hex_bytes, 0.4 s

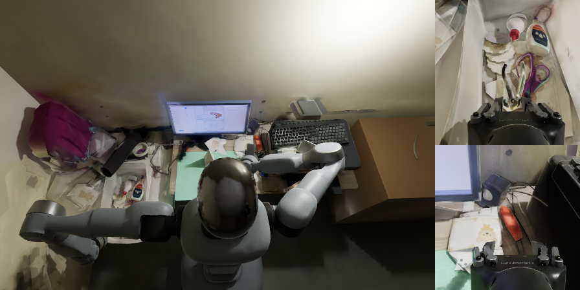R 223 1255 634, 28 72 63, 96 -18 -22, 67. L -559 1351 247, 3 81 59, 100 0 -5, 33. Camera 1406, 0 88 47, 100 0 0

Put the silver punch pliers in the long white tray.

81D82E8B87F580B80555779580888A7FC7FF7FFD1D
